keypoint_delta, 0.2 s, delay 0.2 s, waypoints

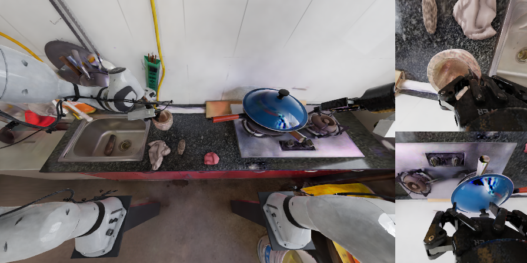R 505 325 289, -1 89 46, -100 -1 -2, 88. L -269 600 430, 13 99 0, -98 13 -14, 18. Camera 714, 1 87 50, 100 -1 0

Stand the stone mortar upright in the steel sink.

L471491490520498507484502501
